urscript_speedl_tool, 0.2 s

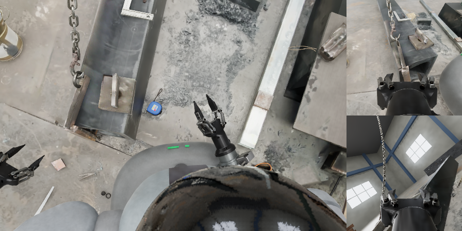R 93 860 214, -44 -22 87, 64 61 47, 71. L -439 848 46, 34 70 63, 89 -2 -46, 71. Camera 1240, 0 98 19, 100 0 0

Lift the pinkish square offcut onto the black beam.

speedl(in_tool([0.000, 0.000, 0.000, 0.00, 0.00, 0.00]), a=5) # right
rq_move(66) # right
speedl(in_tool([-0.229, -0.098, -0.035, -0.34, -0.22, 0.51]), a=5) # left
rq_move(65) # left
